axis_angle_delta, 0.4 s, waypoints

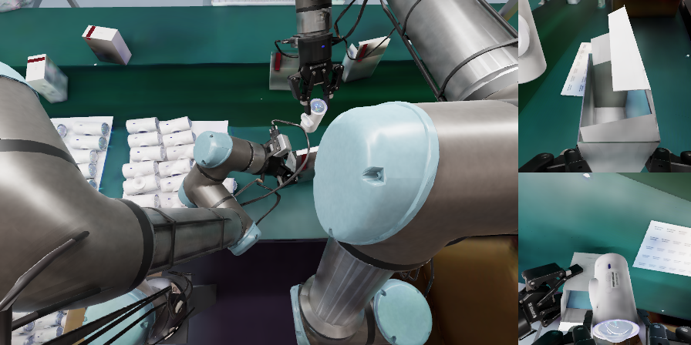R 466 -155 243, -58 -15 -80, 31 -95 -5, 49. L 363 -110 100, 16 -68 -71, -97 -22 0, 58. Camera 67 7 783, 38 -2 -92, -2 -100 1

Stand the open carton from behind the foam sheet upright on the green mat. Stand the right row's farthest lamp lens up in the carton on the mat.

right position: -7.0 -2.6 -0.9; rotation: -0.69 0.49 -0.53 5.7; gripper: 3.8
left position: -0.4 -3.1 -3.8; rotation: -0.24 0.00 0.97 2.1; gripper: 5.8
